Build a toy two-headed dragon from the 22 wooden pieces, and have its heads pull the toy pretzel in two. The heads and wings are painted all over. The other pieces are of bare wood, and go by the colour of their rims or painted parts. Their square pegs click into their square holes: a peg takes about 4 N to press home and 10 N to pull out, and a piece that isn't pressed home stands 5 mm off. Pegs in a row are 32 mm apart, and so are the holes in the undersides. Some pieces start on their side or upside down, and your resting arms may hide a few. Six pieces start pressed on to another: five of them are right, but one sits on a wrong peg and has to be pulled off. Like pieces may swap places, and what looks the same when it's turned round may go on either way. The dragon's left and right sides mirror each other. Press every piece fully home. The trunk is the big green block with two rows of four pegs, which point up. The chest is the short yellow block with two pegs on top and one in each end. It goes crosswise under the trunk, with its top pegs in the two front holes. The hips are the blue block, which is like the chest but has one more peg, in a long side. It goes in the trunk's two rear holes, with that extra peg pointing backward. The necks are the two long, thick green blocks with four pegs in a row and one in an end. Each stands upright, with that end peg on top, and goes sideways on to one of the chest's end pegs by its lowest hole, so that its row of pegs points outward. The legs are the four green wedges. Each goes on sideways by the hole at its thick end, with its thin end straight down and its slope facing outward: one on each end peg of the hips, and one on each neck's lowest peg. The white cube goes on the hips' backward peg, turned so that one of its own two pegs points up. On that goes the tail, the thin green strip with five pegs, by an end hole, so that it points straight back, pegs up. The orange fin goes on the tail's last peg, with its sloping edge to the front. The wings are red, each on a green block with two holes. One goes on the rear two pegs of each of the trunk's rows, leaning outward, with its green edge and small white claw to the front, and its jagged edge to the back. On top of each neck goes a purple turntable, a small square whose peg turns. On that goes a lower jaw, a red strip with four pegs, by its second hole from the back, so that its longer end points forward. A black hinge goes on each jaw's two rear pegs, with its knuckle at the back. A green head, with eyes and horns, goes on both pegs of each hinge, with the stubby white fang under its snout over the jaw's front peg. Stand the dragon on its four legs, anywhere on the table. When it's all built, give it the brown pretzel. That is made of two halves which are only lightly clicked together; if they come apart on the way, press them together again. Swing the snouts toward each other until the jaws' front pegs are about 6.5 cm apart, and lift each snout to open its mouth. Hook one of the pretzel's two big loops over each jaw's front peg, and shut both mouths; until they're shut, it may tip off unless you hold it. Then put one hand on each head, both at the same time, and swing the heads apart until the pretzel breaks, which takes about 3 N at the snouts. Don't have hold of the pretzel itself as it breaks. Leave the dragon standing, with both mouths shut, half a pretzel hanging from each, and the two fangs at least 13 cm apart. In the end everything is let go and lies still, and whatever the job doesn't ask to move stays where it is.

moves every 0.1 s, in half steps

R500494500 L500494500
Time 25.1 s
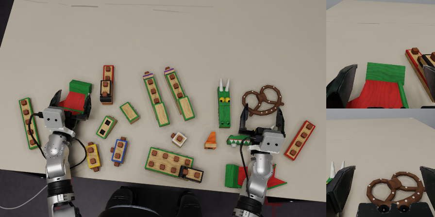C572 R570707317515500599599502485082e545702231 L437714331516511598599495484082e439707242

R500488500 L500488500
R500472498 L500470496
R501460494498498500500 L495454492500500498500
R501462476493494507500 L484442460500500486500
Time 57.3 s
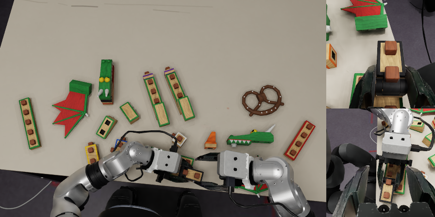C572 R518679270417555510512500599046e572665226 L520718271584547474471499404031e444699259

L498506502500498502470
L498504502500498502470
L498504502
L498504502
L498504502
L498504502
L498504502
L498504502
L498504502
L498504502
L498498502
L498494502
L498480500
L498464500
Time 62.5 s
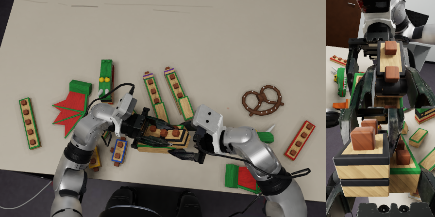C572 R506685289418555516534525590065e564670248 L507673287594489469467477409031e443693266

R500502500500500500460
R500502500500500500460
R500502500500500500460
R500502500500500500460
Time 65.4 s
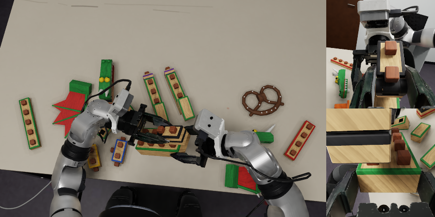C572 R507688288418555515534526590064e565672245 L506671288594488468467477409031e443691267

R500496502
hold
hold
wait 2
R506494499502496496490 L496496504
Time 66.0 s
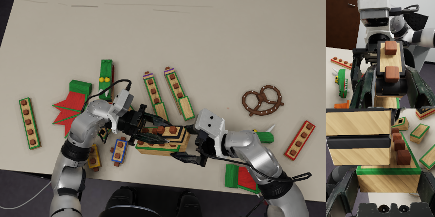C572 R508688288418555516534525591064e565671246 L506671288594489468467477409031e443691267

R510490499503490494490 L495492509500498496490
R520478498506476485490 L488482521497494490490
R526472495508464479490 L483472530498490484490
R534468494511456473490 L478464537498488480490
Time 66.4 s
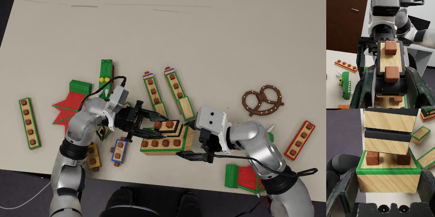C572 R510682288420559509524518596064e565666248 L504669291595485472469476408031e442691267

R537474492509450473490 L478462539498488478490
R535482490511448475490 L480464536498490478490
R531488491512450477490 L483468532498492480490
R523496489512454481490e492450505 L486474524500496486490
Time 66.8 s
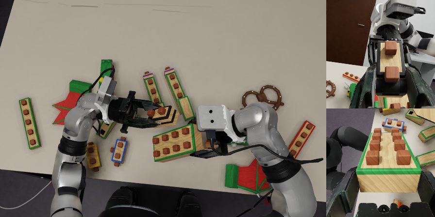C572 R515676287429570491495507600064e563658252 L501664297594474478472478407031e443690268

R519498488510460485490 L488478519501496488490
R514504484507462489490 L492482515501498490490
R510508483505462491490 L491484513501498490490
R508512483507460491490 L493486513501500492490
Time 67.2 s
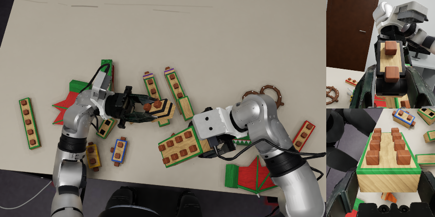C572 R517674285442579483467496594064e561646251 L499662300593469480473479406031e444689269

R510514483509458491490 L493486513501500492490
R508516483513454491490 L497486512501500494490
R508518483515450490490 L497490512e497486508
R504522481517446490490 L499492510502502496490e497484508
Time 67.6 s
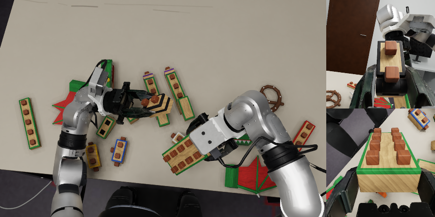C572 R518675283452585477444490582064e558639252 L498660302592466481473480406031e444688270

R502520482521444490490 L499494508
R500520482523444489490 L503496506
R498522484525442487490 L501498506502502500490
R493522487527440487490 L503500506504504502490
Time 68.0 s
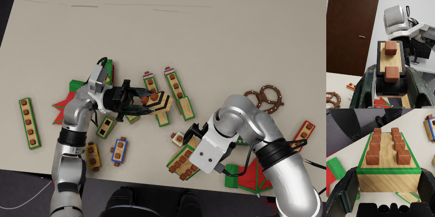C572 R519678280466591475419485557064e557638253 L497660303591465480472480406031e444686271

R489522487527440489490e481486510 L505502506504504502490
R487524489525440489490e477482511 L509506505505502506490
R489528487523442487490 L510510503503502506490
R489534489519442488490 L512510503503502508490
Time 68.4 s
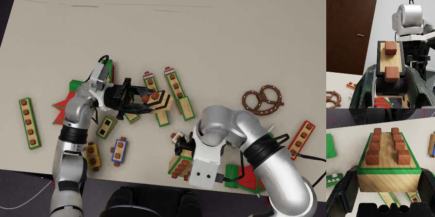C572 R516681277482597482403485517064e553635255 L498661304591466478470480407031e445685272

R485530492521442488490 L514510502503502510490
R479528496521440490490 L516512502505500512490
R477530496521440490490 L518514502505500512490
R476530501519438492490e464496524 L521516504503500512490
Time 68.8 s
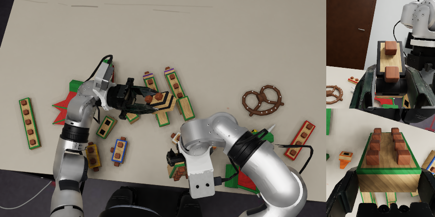C572 R512686276493599490403491479064e549636259 L500663305593471477471480406031e445684272

R474530503517438492490e463500526 L523516504503498514490e497486506
R475532507513438491490 L523518506504496516490e494486505
R471532511511440493490 L523516504504496516490
R465530516512438497490 L526516503502494516490
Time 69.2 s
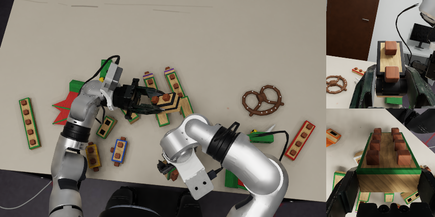C572 R508691276500600495416497446064e543637263 L503667305596480479475478406031e445682273

R466528518512438501490 L525516505502492516490
R468532520510442501490 L525516505504492518490
R470536519508448503490 L523520508504492518490
R479530514506470501490 L517512504503494512490
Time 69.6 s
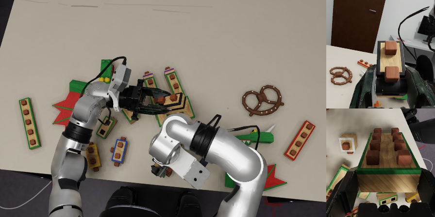C572 R501698278500600500442500418064e537646269 L507671307598489484482476405031e445682273

R491520511504488502490 L508502501503498506490
R499508506 L506496499
R498506502 L504498500
R498504500 L502496500
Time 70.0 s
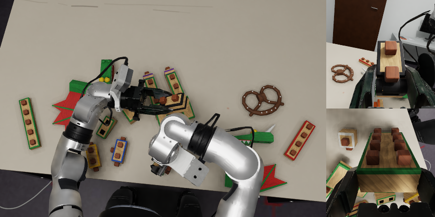C572 R501699279499600502445501416064e536648270 L507671307598491485483476405031e445682273

R498504500 L502496500
R498504500 L502496500
R498504498
hold
hold
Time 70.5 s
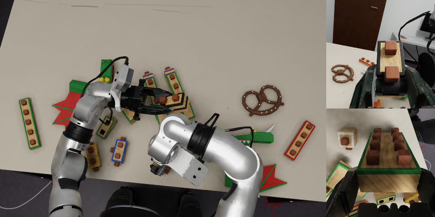C572 R500699280499600502445501416064e536648270 L507671307598491485483476404031e445682273

hold
hold
hold
hold
R500508500500502498490
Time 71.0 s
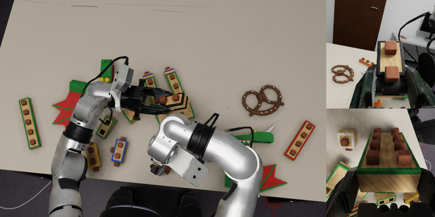C572 R501699279499600502445501417064e536648270 L508671307598491485483477404031e445682273

R500514500
R500518502500504498490
R500514502
R498512502
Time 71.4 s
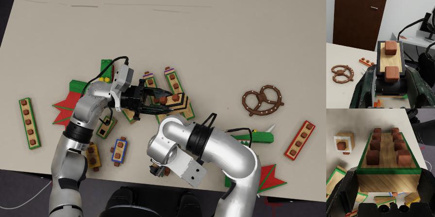C572 R500702279500600500443500418064e536651270 L508671307598491485483477404031e445682273

R500512504
R500510504
R500506504
hold
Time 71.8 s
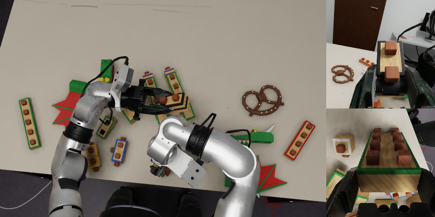C572 R501704279500600500443500418064e536652270 L508671307598491485483477404031e445682273

hold
hold
hold
hold
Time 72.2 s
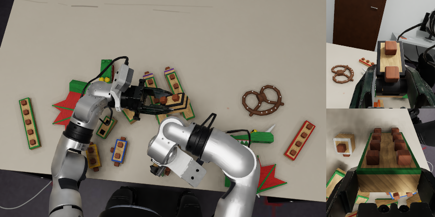C572 R501704279500600501443501418064e536652270 L508671307598491485483477404031e445682273

hold
hold
hold
R500500500500500498515
R498500500500500498515
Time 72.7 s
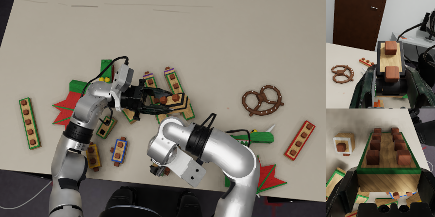C572 R500704279500600501443501418070e536652271 L508671307598491485483477404031e445682273

R500500500500500498513
hold
hold
hold
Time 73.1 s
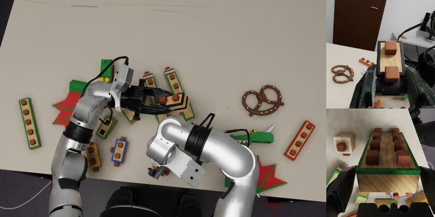C572 R500704280501600501443502418077e535652271 L508671307598491485483477404031e445682273

hold
R500494498
R500488498
R500470498
